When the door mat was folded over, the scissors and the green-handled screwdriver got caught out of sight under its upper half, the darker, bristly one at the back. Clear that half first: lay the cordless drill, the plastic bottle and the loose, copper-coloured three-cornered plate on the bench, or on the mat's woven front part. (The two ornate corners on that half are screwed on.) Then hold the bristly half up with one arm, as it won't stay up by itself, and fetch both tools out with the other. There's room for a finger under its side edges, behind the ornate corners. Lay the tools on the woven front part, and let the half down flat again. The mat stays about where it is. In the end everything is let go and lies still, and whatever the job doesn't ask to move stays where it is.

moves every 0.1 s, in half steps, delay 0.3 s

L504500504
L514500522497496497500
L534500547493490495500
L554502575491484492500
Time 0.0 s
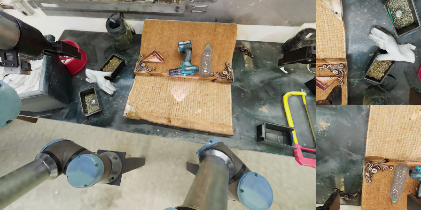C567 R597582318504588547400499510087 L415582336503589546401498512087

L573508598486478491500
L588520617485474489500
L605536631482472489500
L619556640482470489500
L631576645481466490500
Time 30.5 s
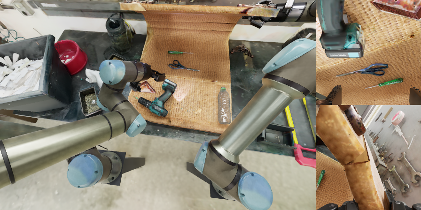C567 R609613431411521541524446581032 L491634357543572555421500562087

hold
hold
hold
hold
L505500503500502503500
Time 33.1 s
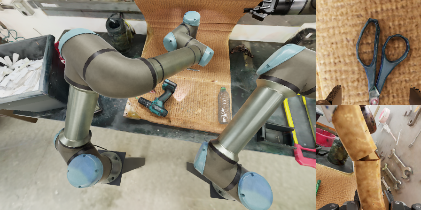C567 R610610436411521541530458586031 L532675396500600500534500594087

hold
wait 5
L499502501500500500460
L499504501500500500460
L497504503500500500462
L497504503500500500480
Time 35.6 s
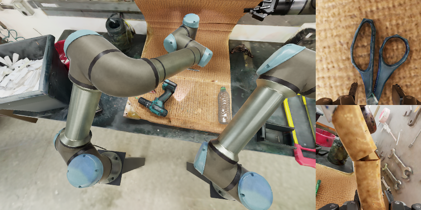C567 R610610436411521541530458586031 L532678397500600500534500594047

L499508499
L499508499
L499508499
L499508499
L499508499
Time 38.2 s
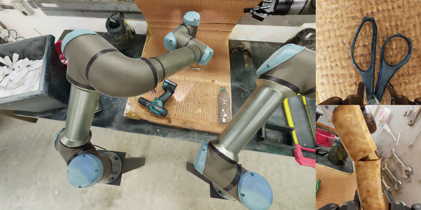C567 R610610436411521541530458586031 L532673396500600501534499594030

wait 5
L511502477500504500490
L538506416500512500490
L564510337500524500490
L573512278500532500490
L556516261500534500490
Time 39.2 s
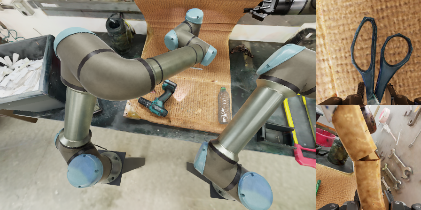C567 R610610436411521541530458586031 L534670390500600500536500593030

L531516288500530500490
L512510356500520500490
L504502435500510500490
L502496485
L501496501
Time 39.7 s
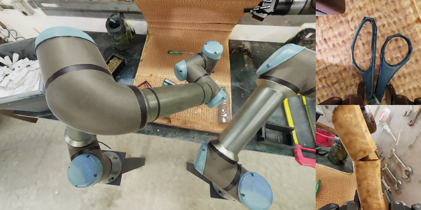C567 R610610436411521541530458586031 L546674344500600500556500583030

hold
L501496501
hold
hold
hold
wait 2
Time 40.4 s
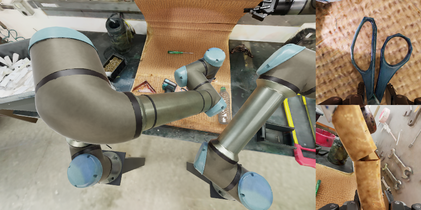C567 R610610436411521541530458586031 L546674339500600500558500581030

L500512500
L499522499
L499526499
L497524497
L499516499
L499514499
L499508499500500500515
L499506499500500500515
L499504499499500501515
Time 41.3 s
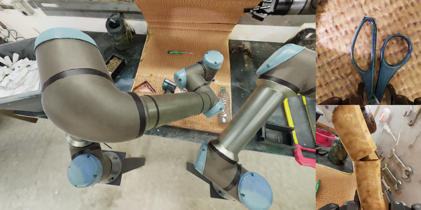C567 R610610436411521541530458586031 L546677339500600500558500581030

L499502499499500501508
hold
hold
hold
hold
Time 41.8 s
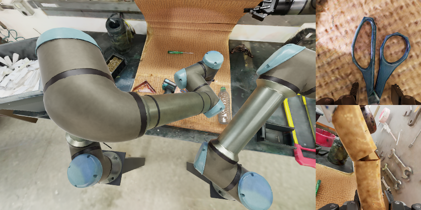C567 R610610436411521541530458586031 L546678339500600500558500581045

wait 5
L500488500
L500474500
L501442501
L504420502
L504440502
L503472500
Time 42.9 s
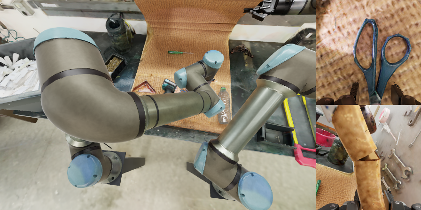C567 R610610436411521541530458586031 L546675338499600500558501581045

hold
hold
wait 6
L500500524500496497500
L500500591503484492500
L492504681505470485500
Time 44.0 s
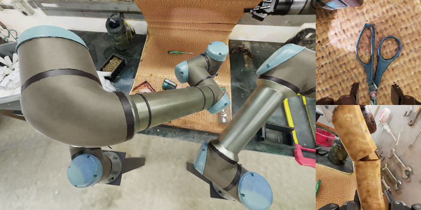C567 R610610436411521541530458586031 L546667339500600500558500581045

L469508763508458479500
L429512812511450477500
L441510710508466485500
L415512706509468486500
L391514709509468486500
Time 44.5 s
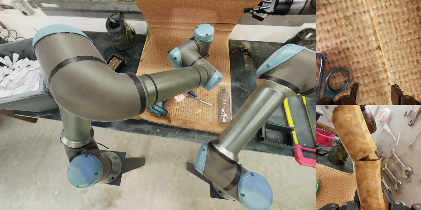C567 R610610436411521541530458586031 L541667381511599506537490592045

L402512685511472488500
L414512632508478491500
L438508587506486495500
L446506575504488496500
L486504518
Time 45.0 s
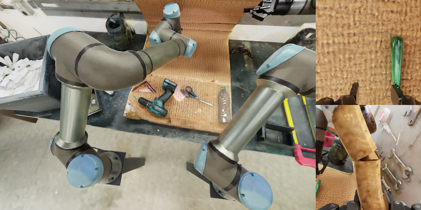C567 R610610436411521541530458586031 L523669420518597516515481597045

hold
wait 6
L503512503
L504524504
L508532506499498499500
L505522503
